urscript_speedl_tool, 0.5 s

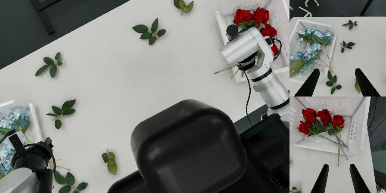R 373 990 315, 34 93 15, 39 1 -92, 49. L -365 910 -29, -25 86 43, 86 0 50, 86. Camera 1175, 0 99 16, 100 0 0

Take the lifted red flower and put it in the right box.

speedl(in_tool([-0.018, -0.021, -0.112, 0.00, 0.00, 0.00]), a=5) # right
rq_move(2) # right
speedl(in_tool([0.000, 0.000, 0.000, 0.00, 0.00, 0.00]), a=5) # left
rq_move(1) # left
